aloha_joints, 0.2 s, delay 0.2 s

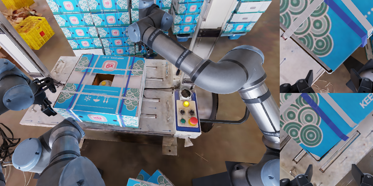R joints -43 -145 -31 -92 92 -87, 666 63 180, 1 5 -100, 72 69 4, 81. L joints -43 -42 -141 -86 88 93, 226 507 160, 3 -2 -100, -73 -68 -1, 78. Camera -78 1 789, 57 8 -82, 9 -100 -3
[-0.756, -0.739, -2.465, -1.504, 1.537, 1.631, 0.89, -0.749, -2.523, -0.541, -1.612, 1.598, -1.512, 0.92]

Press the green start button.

[-0.768, -0.765, -2.463, -1.469, 1.534, 1.620, 0.89, -0.749, -2.516, -0.546, -1.615, 1.598, -1.512, 0.92]
